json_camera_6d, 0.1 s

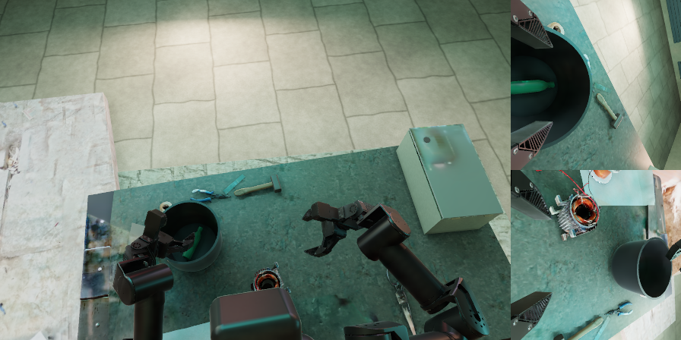R 154 219 1184, -60 40 70, 0 -87 50, 103. L -246 191 1219, 35 -22 91, 89 39 -24, 103. Camera 1348, -2 -49 -87
{"right": {"position": [0.154, 0.219, 1.184], "rotation": [-0.803, -0.297, -0.517, 0.000, -0.867, 0.498], "gripper": 0.103}, "left": {"position": [-0.246, 0.191, 1.219], "rotation": [0.304, -0.894, -0.328, 0.887, 0.391, -0.244], "gripper": 0.103}}

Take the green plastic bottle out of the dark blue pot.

{"right": {"position": [0.145, 0.216, 1.183], "rotation": [-0.802, -0.278, -0.528, -0.023, -0.870, 0.493], "gripper": 0.103}, "left": {"position": [-0.240, 0.189, 1.221], "rotation": [0.311, -0.893, -0.326, 0.884, 0.398, -0.247], "gripper": 0.103}}
